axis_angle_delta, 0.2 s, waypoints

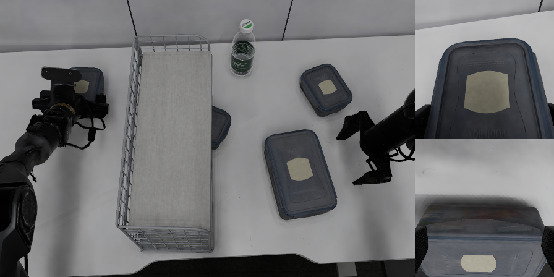R 335 -290 107, -5 32 -95, -99 -17 -1, 99. L 516 322 84, 72 1 -69, -6 -99 -9, 94. Camera 20 30 937, 41 -1 -91, -3 -100 0

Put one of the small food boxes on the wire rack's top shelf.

right position: 0.0 0.0 0.0; gripper: 9.9
left position: 0.2 -1.1 9.2; rotation: -0.42 -0.78 0.47 4.4; gripper: 8.0
